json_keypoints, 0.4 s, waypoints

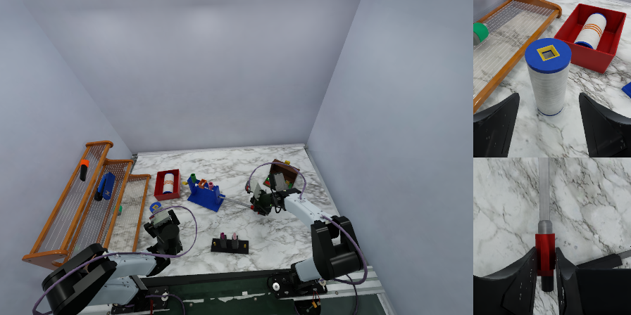R 298 -174 74, 30 64 -71, 90 -43 -1, 20. L 280 254 97, 86 51 -7, 51 -86 0, 68. Camera -111 -68 879, 67 -4 -74, -8 -100 -2
{"right": {"points": [262.5, -250.4, 158.7, 280.1, -165.2, 73.8, 316.2, -182.2, 73.6]}, "left": {"points": [177.4, 192.2, 104.6, 302.8, 215.7, 96.5, 257.7, 291.4, 96.6]}}

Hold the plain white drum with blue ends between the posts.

{"right": {"points": [262.5, -250.3, 158.7, 288.9, -169.2, 73.7, 307.0, -177.7, 73.6]}, "left": {"points": [208.9, 210.2, 74.4, 336.8, 229.9, 66.3, 286.0, 314.2, 66.5]}}
